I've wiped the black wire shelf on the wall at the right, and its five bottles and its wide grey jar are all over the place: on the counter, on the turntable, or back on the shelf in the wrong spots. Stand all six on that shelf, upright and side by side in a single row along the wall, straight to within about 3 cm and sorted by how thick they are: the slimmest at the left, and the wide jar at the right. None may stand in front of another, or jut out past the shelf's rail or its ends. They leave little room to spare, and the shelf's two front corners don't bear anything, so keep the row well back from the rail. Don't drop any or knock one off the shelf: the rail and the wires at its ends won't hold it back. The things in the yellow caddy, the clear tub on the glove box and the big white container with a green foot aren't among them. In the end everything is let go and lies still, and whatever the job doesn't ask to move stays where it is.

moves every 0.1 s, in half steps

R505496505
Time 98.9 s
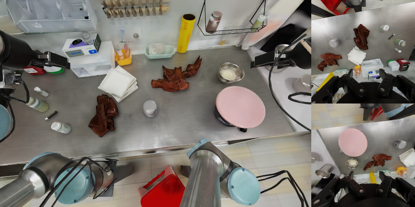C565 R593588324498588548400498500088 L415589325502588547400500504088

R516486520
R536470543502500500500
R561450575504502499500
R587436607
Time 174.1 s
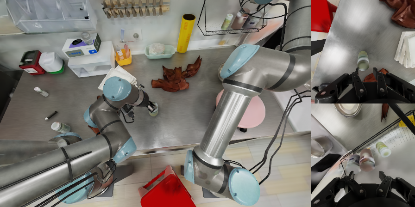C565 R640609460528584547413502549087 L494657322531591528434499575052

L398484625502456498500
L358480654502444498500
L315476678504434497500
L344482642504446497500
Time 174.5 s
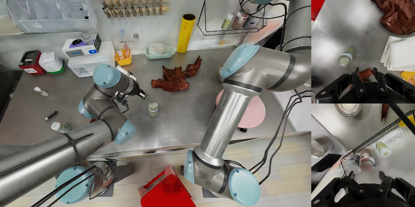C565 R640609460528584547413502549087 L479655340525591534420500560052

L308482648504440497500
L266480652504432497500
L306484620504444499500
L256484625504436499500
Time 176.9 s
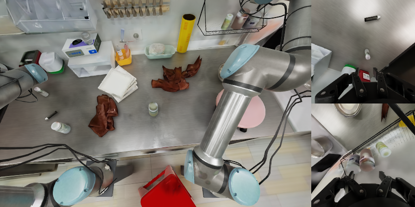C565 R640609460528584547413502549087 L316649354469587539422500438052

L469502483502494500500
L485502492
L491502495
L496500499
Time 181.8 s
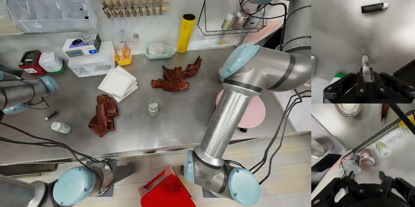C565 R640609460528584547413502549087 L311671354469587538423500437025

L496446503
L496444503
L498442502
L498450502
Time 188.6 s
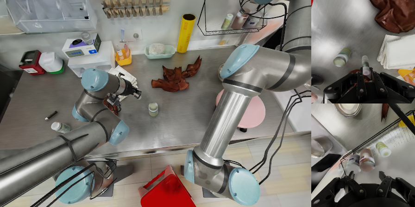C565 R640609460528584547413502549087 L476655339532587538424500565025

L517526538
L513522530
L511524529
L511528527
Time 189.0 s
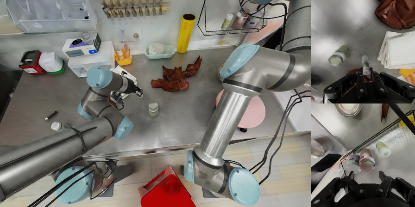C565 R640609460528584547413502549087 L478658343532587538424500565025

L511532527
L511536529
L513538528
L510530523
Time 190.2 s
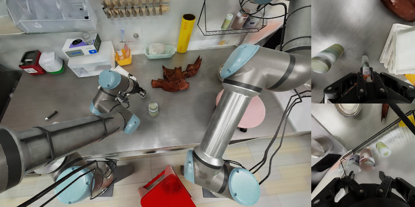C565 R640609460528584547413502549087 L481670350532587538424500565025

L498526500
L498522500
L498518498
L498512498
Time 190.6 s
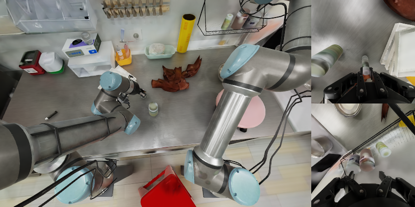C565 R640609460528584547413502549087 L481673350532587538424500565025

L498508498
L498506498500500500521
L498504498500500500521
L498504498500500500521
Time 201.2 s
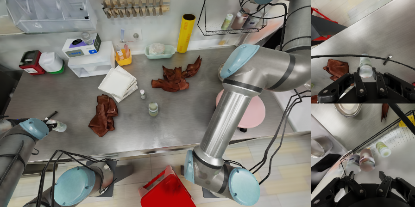C565 R640609460528584547413502549087 L366660294515591539406500535043

L498454500
L498452500
L498448500
L500458500
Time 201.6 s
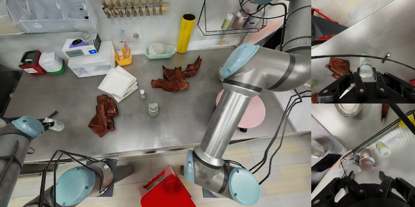C565 R640609460528584547413502549087 L366655294515591539406500535043

L500468500
L500480500
L500488500
L500492500
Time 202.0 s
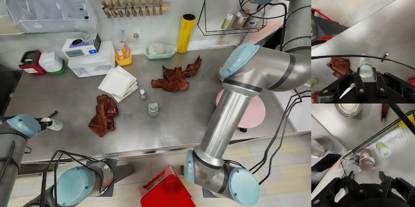C565 R640609460528584547413502549087 L366652294515591539406500535043

L500494500
L500496498
hold
hold
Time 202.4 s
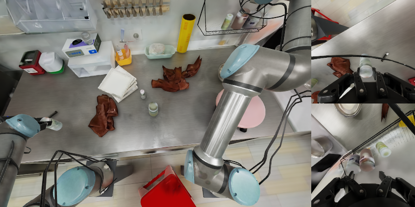C565 R640609460528584547413502549087 L366652294515591539406500535043

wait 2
L503500504
L515502516500506500490
L534502535498516500490
L558502555494526501490
L586502575492536501490
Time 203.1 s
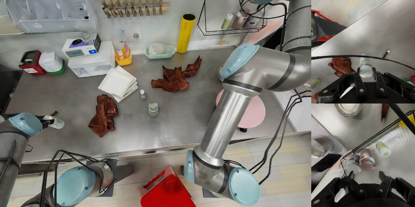C565 R640609460528584547413502549087 L370652298516591538408500540043

L612504588489546504490
L640504598487556504490
L667504601485564507490
L693502599485570509490
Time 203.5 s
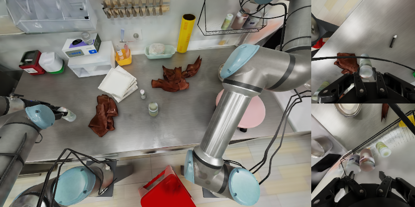C565 R640609460528584547413502549087 L385652309522593529419501559043

L714502591486574511490
L732500578486578513490
L744500560488580514490
L750500538489580516490
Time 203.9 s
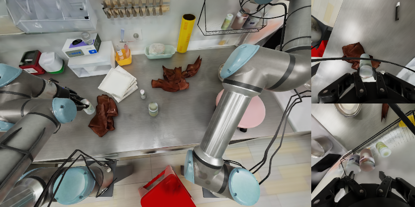C565 R640609460528584547413502549087 L412652319525596516442502582043

L751500518491580518490
L743498499493578517490
L730498481495574517490
L714498468497568517490
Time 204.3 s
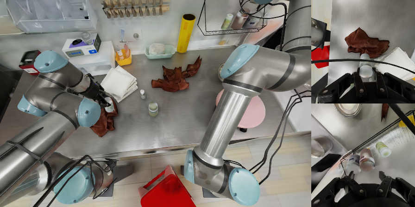C565 R640609460528584547413502549087 L441651321521598505472501596043

L690498459498560514490
L661498456498552513490
L629498460500542510490
L594498468499530508490
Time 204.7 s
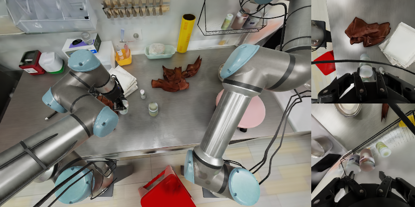C565 R640609460528584547413502549087 L462651316517599500494501600043

L559500478501520506490
L534500486501512504490
L517502493
L510502496
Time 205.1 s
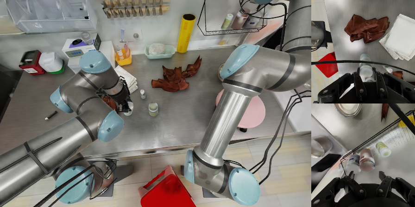C565 R640609460528584547413502549087 L467651314515599499501501600043

L504502497
hold
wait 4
L500512500499498494490
L502524500500500488490
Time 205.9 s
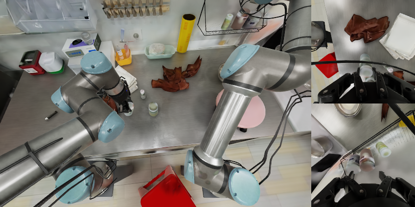C565 R640609460528584547413502549087 L468652314515599499501501600043

L504534501501500482490
L505540503500500478490
L505538503500500478490
L504540501501500480490
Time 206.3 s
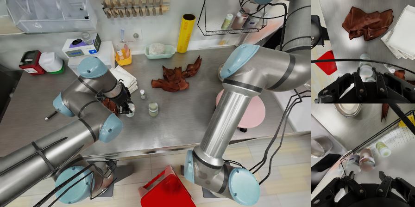C565 R640609460528584547413502549087 L468656314523597499501501600043

L504542501501500482490
L504544501501500482490
L502546502501500482490
L502546502501500482490
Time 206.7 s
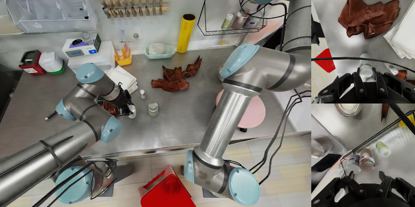C565 R640609460528584547413502549087 L468662314530595499501501600043

L502546502501500482490
L502546502501500484490
L502538502502500487490
L502532502501500492490
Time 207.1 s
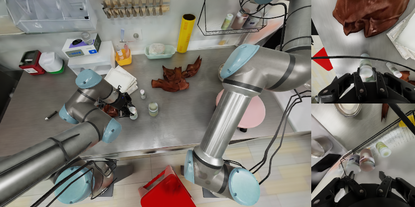C565 R640609460528584547413502549087 L469667314536593499501501600043

L500526502
L500522502
L500516502
L500512502
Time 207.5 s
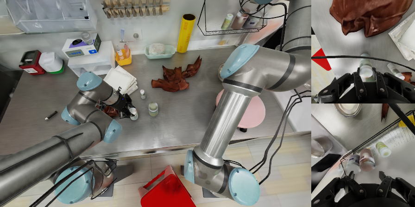C565 R640609460528584547413502549087 L469670314537593499501501600043

L500508502
L500508500
L498506498500500500520
L498506498500500500520
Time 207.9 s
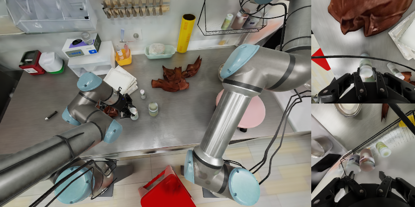C565 R640609460528584547413502549087 L469670314538592499501500600044

L498506498500500500520
L498504498500500500520
L498504498500500500520
L500500500500500500506
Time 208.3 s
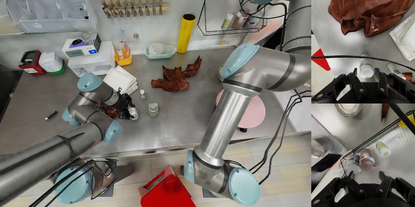C565 R640609460528584547413502549087 L469671314538593499501501600063

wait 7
L500486502
L500474502
L500464500
L498460500
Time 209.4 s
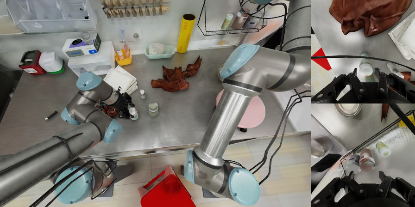C565 R640609460528584547413502549087 L469669314538593499501501600063

L496458501
L494456499
L494460499
L490466500
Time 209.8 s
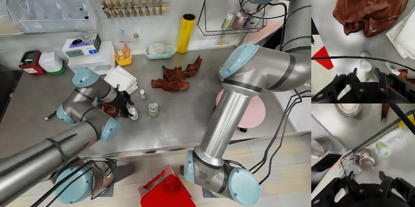C565 R640609460528584547413502549087 L468664314538593499501501600063

L488472500
L486476500500500500524
L484478499500500500524
L486484498500500500524
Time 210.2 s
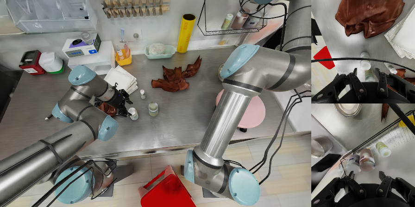C565 R640609460528584547413502549087 L467661314538593499501501600068

L490488500500500500524
L494492499500500500516
L498496500
hold
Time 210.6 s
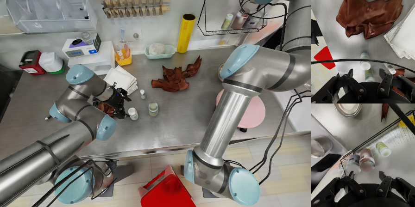C565 R640609460528584547413502549087 L466660314538593499501500600087

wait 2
L498496502500496500500
L491486510500490502500
L482468523501476504500
L468448538501462506500
L454424552501446506500
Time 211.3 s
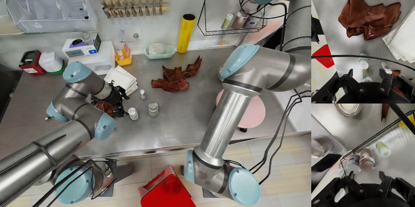C565 R640609460528584547413502549087 L464656316536593502493500600087

L439402561501432508500
L424380566501420508500
L410360566503408506500
L395342563505398505500
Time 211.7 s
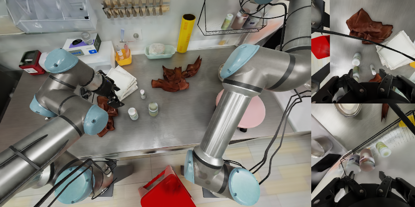C565 R640609460528584547413502549087 L456643324531594514462499592087

L382328555506392501500
L371320542510388498500
L363316528511388496500
L358316512513390494500
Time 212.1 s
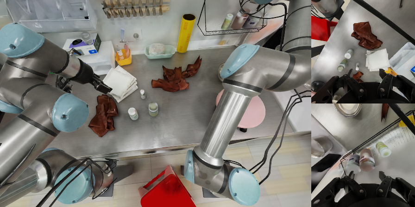C565 R640609460528584547413502549087 L441622330521593529425496566087

L360322498515394491500
L365332484514400489500
L376348475516410487500
L389368470514422487500
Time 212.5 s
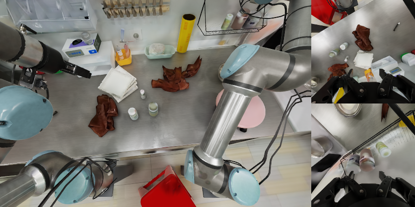C565 R640609460528584547413502549087 L425601329509591541404497529087

L410392471512436490500
L433422477511452492500
L457450483507470495500
L474472490504482497500
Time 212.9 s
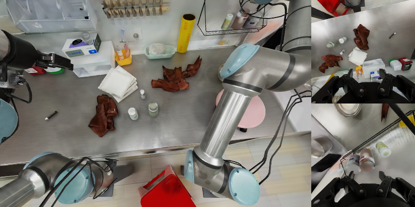C565 R640609460528584547413502549087 L416590326503588547400500507087

L487486496502490500500
L494494499
hold
hold
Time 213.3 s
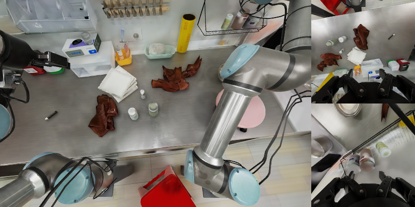C565 R640609460528584547413502549087 L414589325502588547400500504087

hold
hold
hold
R488498500500498500500
R455496500500492500500
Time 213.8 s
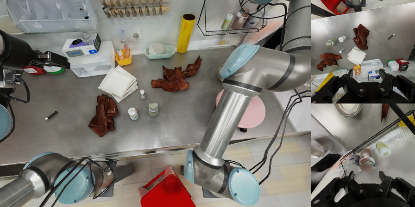C565 R640609460528584546413502549087 L415589325501588547400500504087

R404494498498484502500
R340488491498474502500
R275486480496464501500
R215486461494454501500
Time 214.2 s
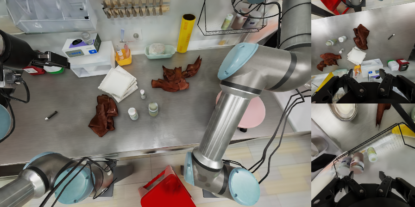C565 R623609459523585548408502540087 L415589325501588547400500504087

R264490463494462501500
R228492441494456501500
R301494449496468501500
R251496421494458501500
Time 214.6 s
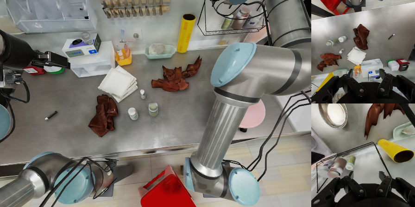C565 R593608454514586549403502524087 L415589325501588547400500504087

R204500384494448501500
R253502398494456501500
R216506358494448501500
R292506387496462501500
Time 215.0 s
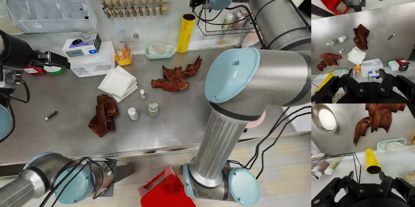C565 R561608441504587548400502505087 L415589325501588547400500504087

R254514345496452501500
R317512377496464501500
R276520329496454501500
R331516365496464501500
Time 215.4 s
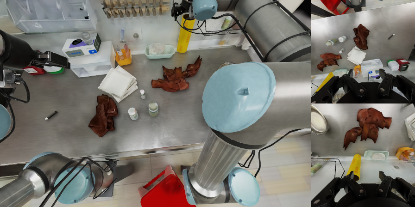C565 R535610424496588547401502487087 L415589325501588547400500504087

R298526313496454499500
R349520353496466499500
R323530305496456499500
R369524348496466501500
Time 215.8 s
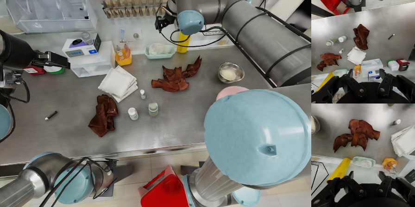C565 R514613404488589544404502471087 L415589325501588547400500504087

R349534305496458501500
R346542273496454501500
R376536310496462501500
R379542291496460499500
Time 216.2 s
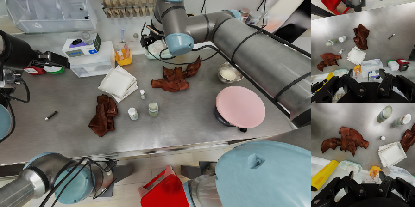C565 R496617381481590539411501455087 L415589325501588547400500504087

R393544289496460499500
R403546291496460499500
R419544311498464500500
R443534354498472500500
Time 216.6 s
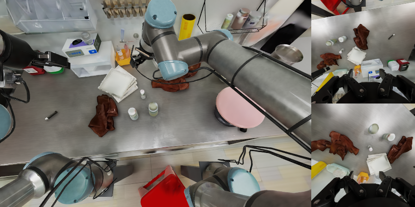C565 R484622357476591534419500441087 L415589325501588547400500504087

R463524403498482500500
R480514443500490500500
R489506469
R495502485
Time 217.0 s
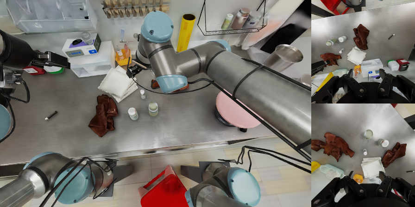C565 R481624348474591533422500437087 L415589325501588547400500504087

R497500492
R499500496
hold
hold
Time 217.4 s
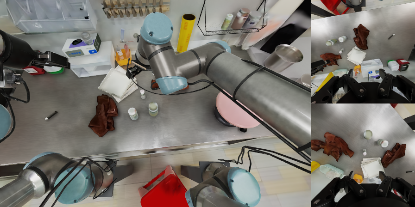C565 R481624347473591533423500437087 L415589325501588547400500504087

hold
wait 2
R498512502500500500464
R497524505500500500464
R495536505500500500464
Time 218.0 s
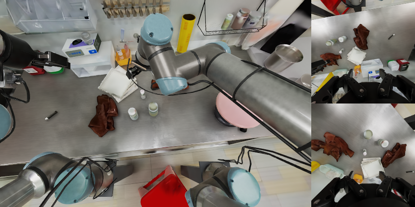C565 R481625347473591533423500437081 L415589325501588547400500504087

R493544505
R495536505500500500477
R494538503500500500491
R496540503
